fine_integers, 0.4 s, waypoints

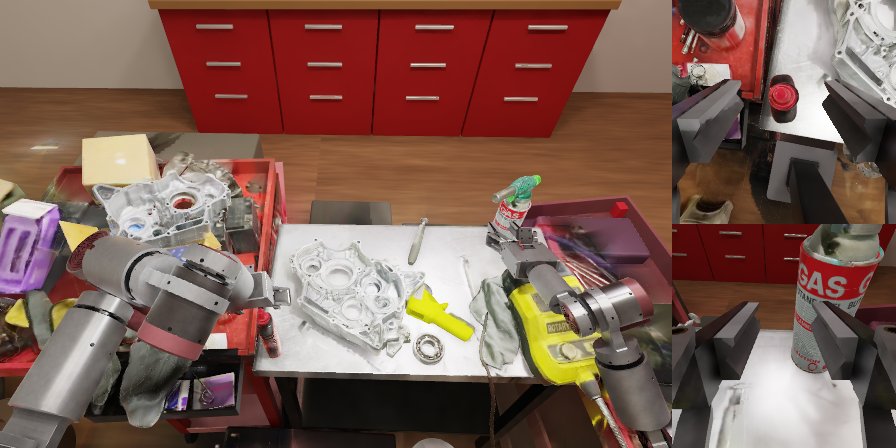R 631 -322 130, 91 0 -41, 2 -100 4, 38. L 368 219 183, 37 7 -93, 19 -98 1, 58. Camera -7 45 857, 66 4 -75, 4 -100 -1
63091,-32216,13027,26233,589,16870,3761,36802,21860,18329,-30406,-2901,-5924,5819

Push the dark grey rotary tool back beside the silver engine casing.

63656,-22175,10514,26927,6679,16924,0,36801,21860,18328,-30406,-2901,-5923,5986
